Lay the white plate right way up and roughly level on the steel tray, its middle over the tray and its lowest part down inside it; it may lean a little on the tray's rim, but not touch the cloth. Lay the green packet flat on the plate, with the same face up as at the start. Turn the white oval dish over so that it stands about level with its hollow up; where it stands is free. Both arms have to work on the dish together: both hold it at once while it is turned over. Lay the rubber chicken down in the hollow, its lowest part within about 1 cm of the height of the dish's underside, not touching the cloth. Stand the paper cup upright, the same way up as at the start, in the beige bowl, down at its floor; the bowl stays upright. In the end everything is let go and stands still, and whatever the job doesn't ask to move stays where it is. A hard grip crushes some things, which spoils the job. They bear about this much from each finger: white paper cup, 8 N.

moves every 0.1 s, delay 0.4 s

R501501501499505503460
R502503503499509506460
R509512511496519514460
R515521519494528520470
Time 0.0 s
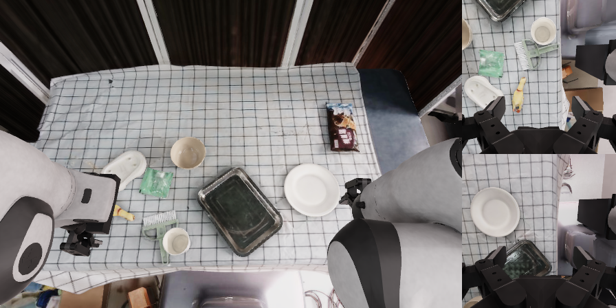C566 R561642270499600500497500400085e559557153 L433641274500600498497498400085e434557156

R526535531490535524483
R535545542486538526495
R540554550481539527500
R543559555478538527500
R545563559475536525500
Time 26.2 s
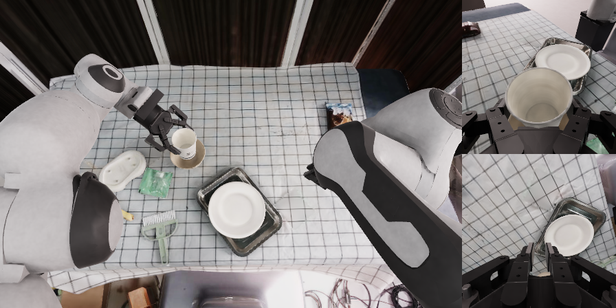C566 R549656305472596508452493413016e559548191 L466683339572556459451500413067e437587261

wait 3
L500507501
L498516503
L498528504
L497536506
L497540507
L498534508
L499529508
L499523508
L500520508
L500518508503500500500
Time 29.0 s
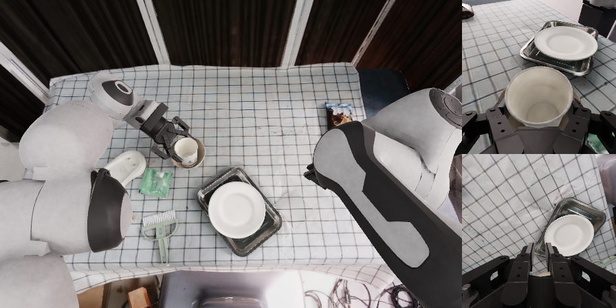C566 R549656305472596508452493413016e559548191 L464700340572556458451498413067e436597267

L501497501
L501497500
L501497500
L501498500
L500498499
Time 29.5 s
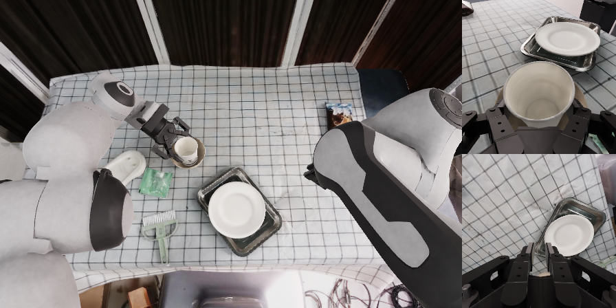C566 R549656305472596508452493413016e559548191 L464702341572557459451499413067e436598267

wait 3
L500498499500500500514
L500498499500500500514
L500499499500500500513
hold
hold
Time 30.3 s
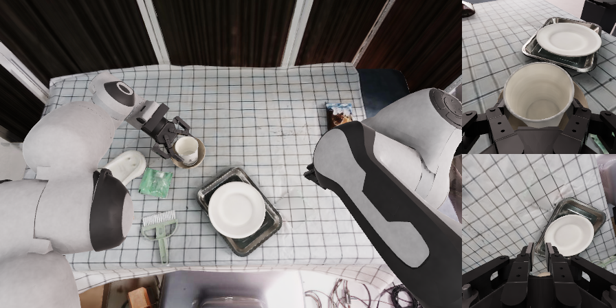C566 R549656305472596508452493413016e559548191 L465702341572556459451499413067e436598267

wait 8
L494494502
L488489506
L480481510
L473475514
L469471517
L467471519
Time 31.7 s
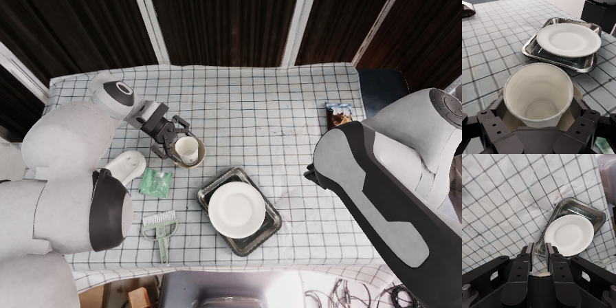C566 R549656305472596508452493413016e559548191 L464701341572557460452500413081e436598267

L465470512497499504500
L464470505496498508500
L459475491492491519500
L455477479490485528500
L453483467489479535500
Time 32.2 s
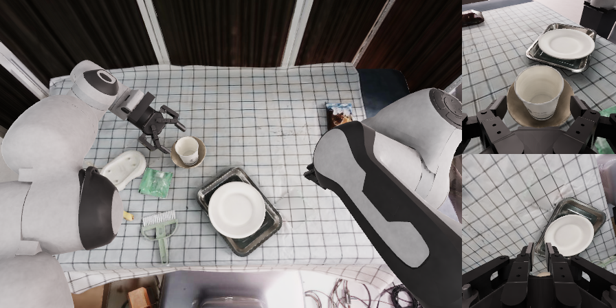C566 R549656305472596508452493413016e559548191 L456692346574556462453502412081e432596266

L455488458490475538500
L459494451492471538500
L461500447494469537500
L463505445496467535500
L464508445498466534500
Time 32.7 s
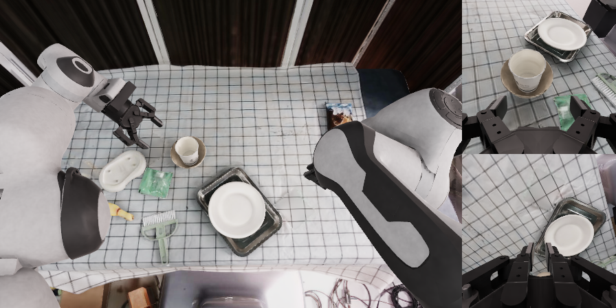C566 R549656305472596508452493413016e559548191 L439684344563571467470483406081e432586260

L466509449501466531500
L468508453503467530500
L473507461505470526500
L477506468506472522500
L484504478507477517500
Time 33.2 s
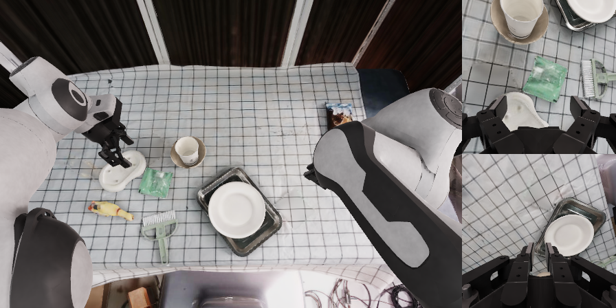C566 R549656305472596508452493413016e559548191 L423684327535592482522474406081e440565241

L487503485507481514500
L491502493506487511500
L493501498504492508500
L495499503503496506500
L496497506502498504500
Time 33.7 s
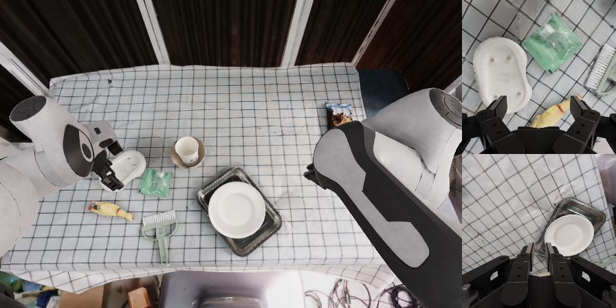C566 R549656305471596508452493413016e559548191 L413688313510599495561490421081e439556226

L496495508502499504500
L496494508502500504500
L496494508502500504500
L496494508502501503500
L498494507
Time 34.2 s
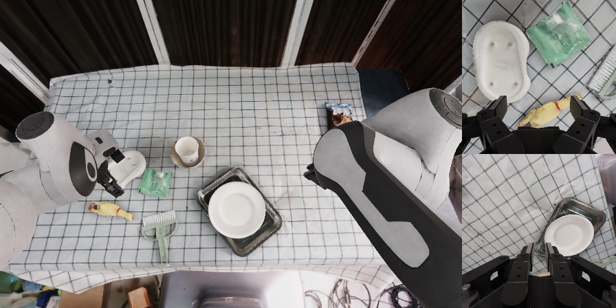C566 R549656305471596508452493413016e559548191 L412690309504600499569496427081e438554223

L499495505
L499497504
L499498503
L499500502
hold
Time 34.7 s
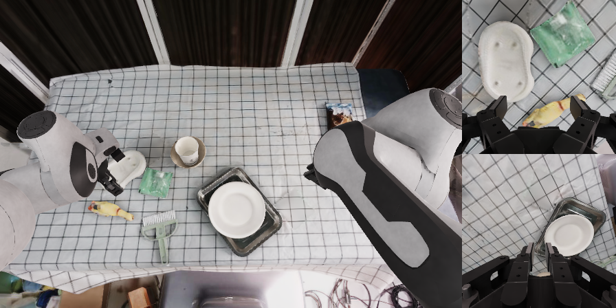C566 R549656305471596508452493413016e559548191 L411689310502600500569499427081e438554223

hold
hold
L501509497499500500460
L502517494499500500460
L504528492499500500460
L504538491499500500460
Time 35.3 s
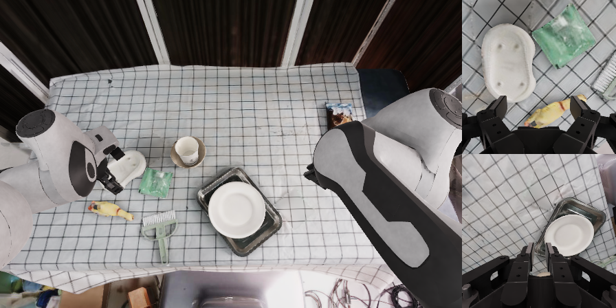C566 R549656305471596508452493413016e559548191 L411688311502600501568499427081e438554222

L502545492500501501460
L499549494500501501461
L497548496499501502475
L496545497499501501490
L495537500
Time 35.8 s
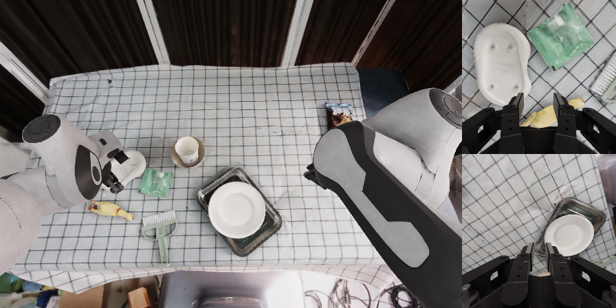C566 R549656305471596508452493413016e559548191 L413693309503600501569499427032e439555225

L494529503
L492520507
L491515510
L490511513
L489510514
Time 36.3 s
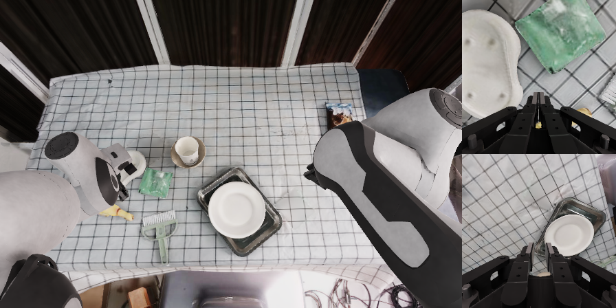C566 R549656305471596508452493413016e559548191 L413706307502600500568499427001e443560234

L488510515
L487510516
L485511517
L484511518
L485511518
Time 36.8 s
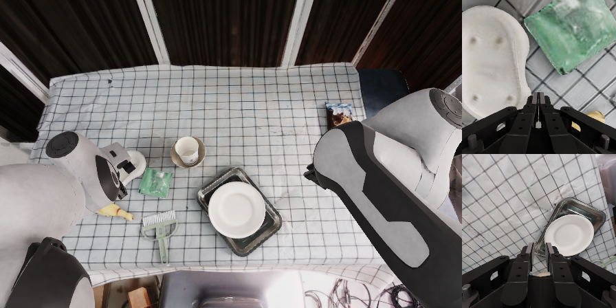C566 R549656305471596508452493413016e559548191 L411708310501600501568500427001e444563238

L486511517
L491510512
L495509508
L499497503
L501484501
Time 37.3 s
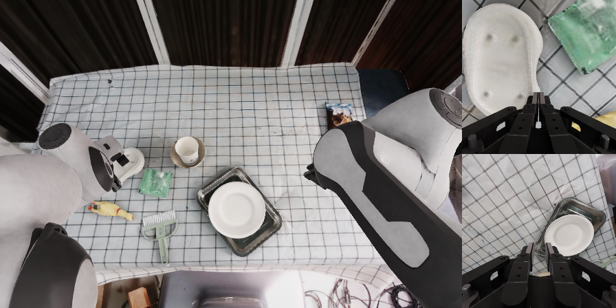C566 R549656305471596508452493413016e559548191 L405708315500600501568501427001e443565241

L499469504499507499499
L498454508499512499499
L498453514499515498499
L498458518499516497499
L499472517499515498499
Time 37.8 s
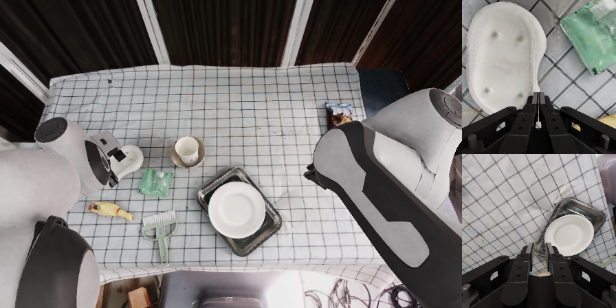C566 R549656305471596508452493413016e559548191 L403706318500600501568501426001e442565241

L499485514499513499499
L500496508498509499499
L500502502498505499499
L500504499498503499499
L499505499498503499499
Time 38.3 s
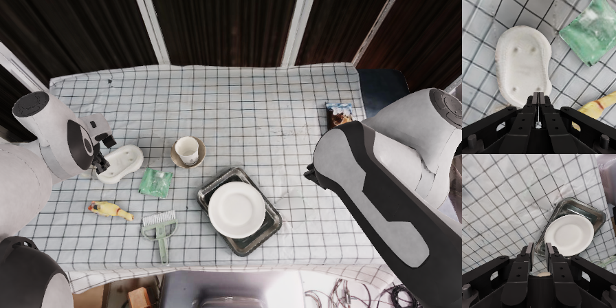C566 R549656305471596508452493413016e559548191 L402691325501600502555501417001e440561235

L499505498498503499499
L499505498498503499499
L499505499
L499504501
L500503502
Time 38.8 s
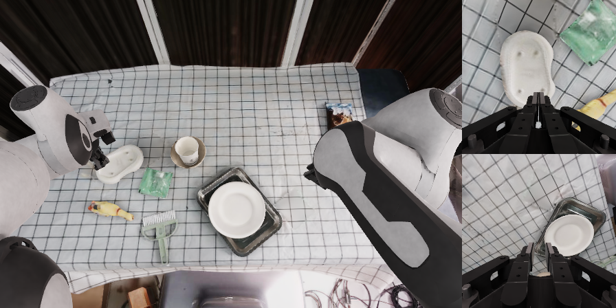C566 R549656305471596508452493413016e559548191 L402690327501600502552501414001e440561235

L500503503
L501502502
hold
hold
hold
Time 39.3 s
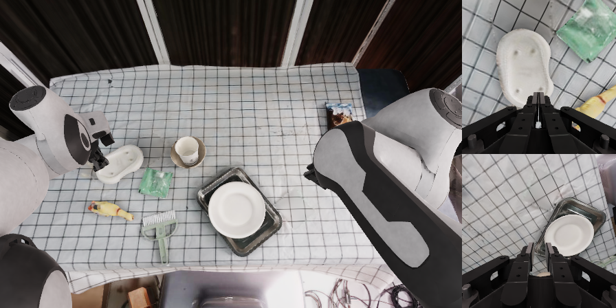C566 R549656305471596508452493413016e559548191 L401690326502600500550499413001e439561236

hold
hold
L507500507500499500540
L513500514500499500540
L525503527500498500540
L534507537500497500540
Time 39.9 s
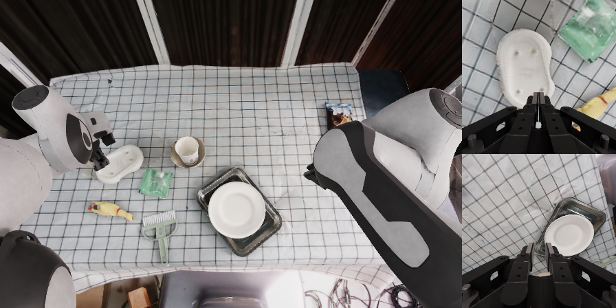C566 R549656305471596508452493413016e559548191 L401691326501600500550499413001e440562237

L539515544500495501540
L541521547499494502527
L536531543499494502515
L530539540499494502500
L518543529499494502500
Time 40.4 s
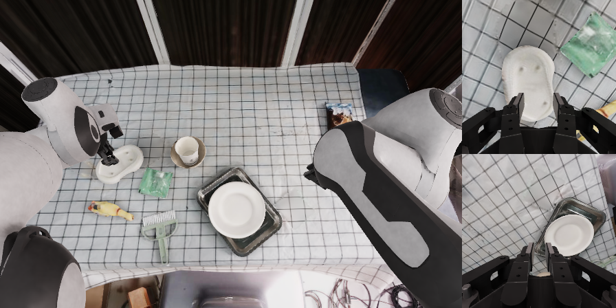C566 R549656305471596508452493413016e559548191 L408691333503600501550499413044e441564240

L507543519499494502500
L498535512500495502500
L494526508501496502500
L492516506502497501500
L493509504503497501500
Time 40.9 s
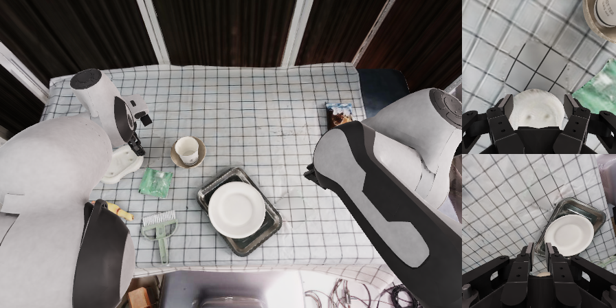C566 R549656305471596508452493413016e559548191 L422702346503600499554498416066e447574250

L492503502503498501500
L491500500503499501500
L489499498
L488499495
L484499491
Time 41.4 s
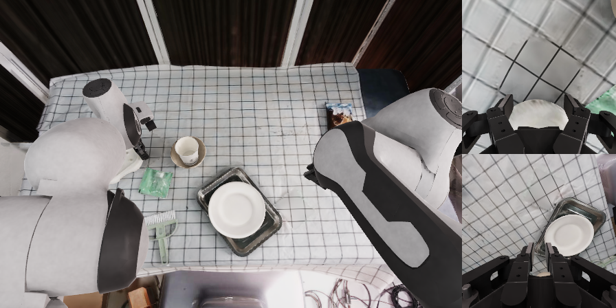C566 R549656305471596508452493413016e559548191 L420712346502600497557497418066e448581256

L481499487
L476497483
L472496480502502500500
L470494476
L469493474502503500500
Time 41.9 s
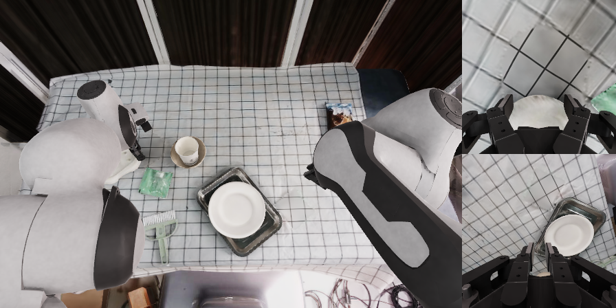C566 R549656305471596508452493413016e559548191 L416713345502600498557497418066e447581256

L469492473502503500500
L471492472502503500500
L472492473502502500500
L472492473
L473492474
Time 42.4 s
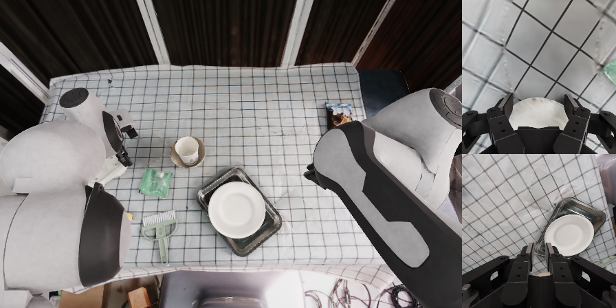C566 R549656305471596508452493413016e559548191 L405714340502600498555497417066e442580256

L473491475
L473491475
L472492475
L472492475
L473492475
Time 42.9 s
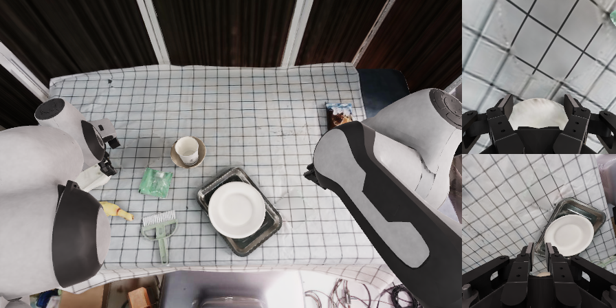C566 R549656305471596508452493413016e559548191 L393714333502600498554497416066e437577255

L478491478
L482492480
L490492485
L497492490
L501493493
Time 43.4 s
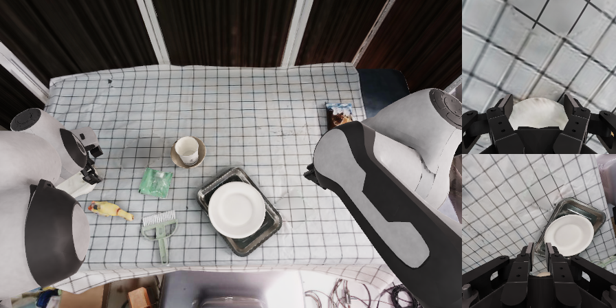C566 R549656305471596508452493413016e559548191 L382714326502600498553497416066e432576253

L503493495
L503493495
L503493495
L503493495
L503494496
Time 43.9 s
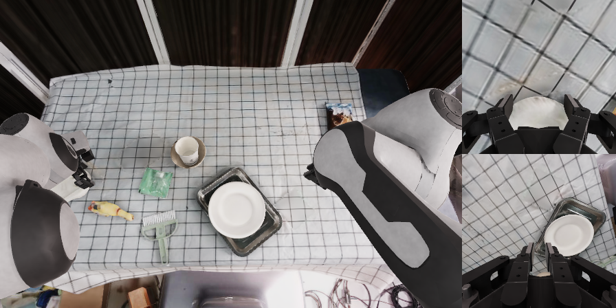C566 R549656305471596508452493413016e559548191 L378714323502600498554497416066e430575252

L503495498
L501497500
hold
L498502501
L498503501
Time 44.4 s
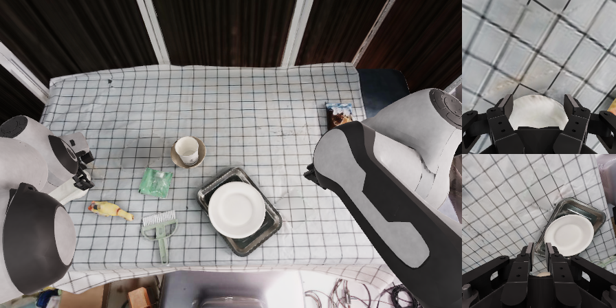C566 R549656305471596508452493413016e559548191 L378712321502600500554499416066e430573251

L497503501
L497503501
L497503501
L498503501
L498503501
L498503501
L491503497499504501500
L485503493500506501500
L477502489500509501500
L473502485500511500500
L470502481500508500500
L470502479500505499500
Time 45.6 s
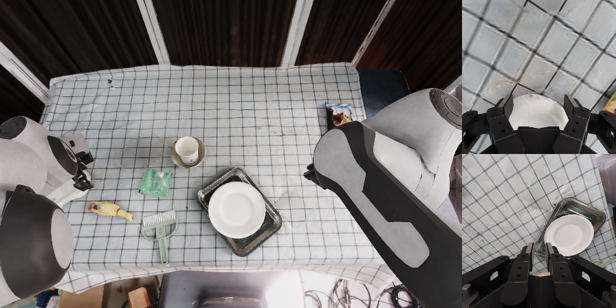C566 R549656305471596508452493413016e559548191 L378712320502600500552499415066e430572250

L472502479
L475502478
L477501480
L478501480
L478501480
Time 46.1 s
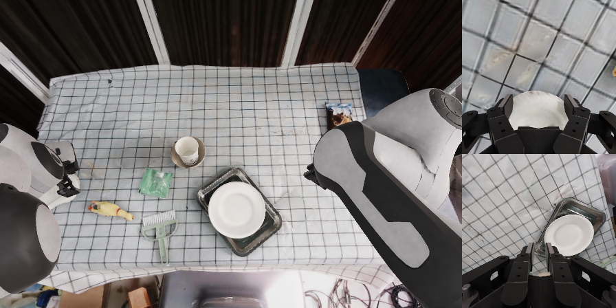C566 R549656305471596508452493413016e559548191 L368712316501600500544500410066e425572250

L478500479
L482500482
L486500485
L494500490
L499499495
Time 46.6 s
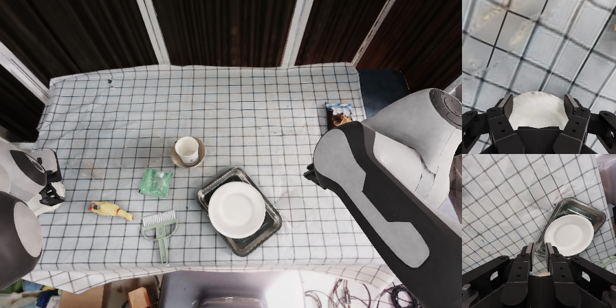C566 R549656305471596508452493413016e559548191 L357712309501600500543499410066e421572249

L505490498
L509482500
L507470499501493496500
L505458497503485493500
L495453490504473487500
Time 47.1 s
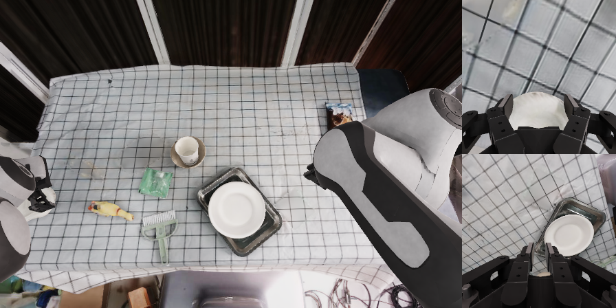C566 R549656305471596508452493413016e559548191 L352712305501600500543499410066e418572247

L486451485505463483500
L476457480506457479500
L469464478505454476500
L464472477503453475500
L462478479500453473500
L461483481498454472500
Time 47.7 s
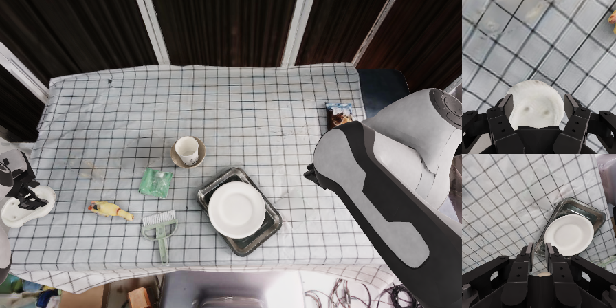C566 R549656305471596508452493413016e559548191 L349702303509599504564497423066e416568242

L459489483496455472500
L457496485493457471500
L456501485491459470500
L460504488490464471500
L463506491490468473500
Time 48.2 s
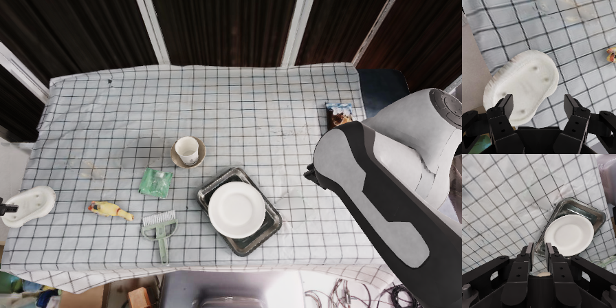C566 R549656305471596508452493413016e559548191 L335693291532593520592474471066e405568236

L471507495491474476500
L478506499492478479500
L485503503494484483500
L490500505495488487500
L495497507497492491500
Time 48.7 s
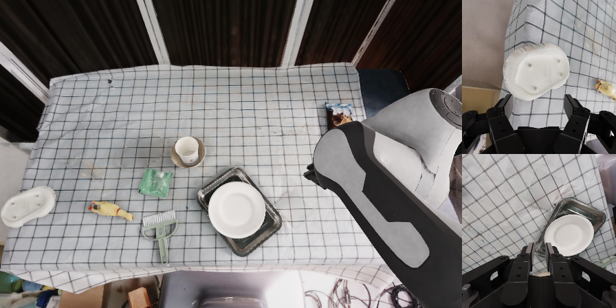C566 R549656305471596508452493413016e559548191 L321693282549581531581444519066e390578237

L497494507499495494500
L499492507501497495500
L500491506501497496500
L500491505501497496500
L499492505501497496500
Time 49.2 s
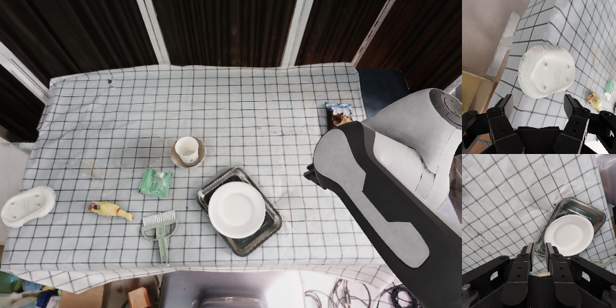C566 R549656305471596508452493413016e559548191 L316697280556576533567435536066e382587238

L499493504502498497500
L499495502
L499498501
hold
hold
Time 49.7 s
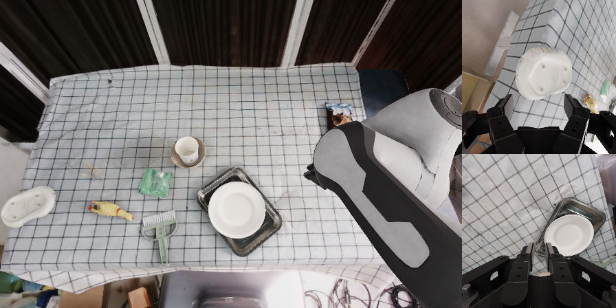C566 R549656305471596508452493413016e559548191 L316696281557575535564434538066e381587237

hold
hold
hold
hold
hold
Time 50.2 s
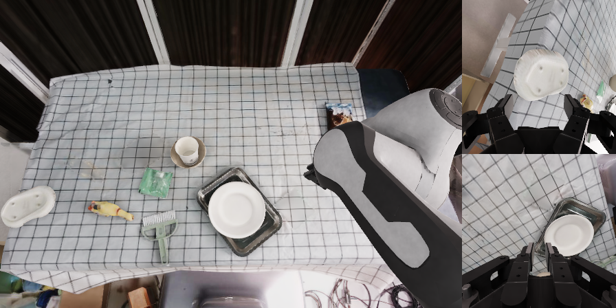C566 R549656305471596508452493413016e559548191 L316695282558573536563432537066e380588236

L496508498502500496478
L492516496504500492478
L489529497510499483479
L486541498515499476494
L489547504518499472500
L493549508518500471500
L503539515514501478500
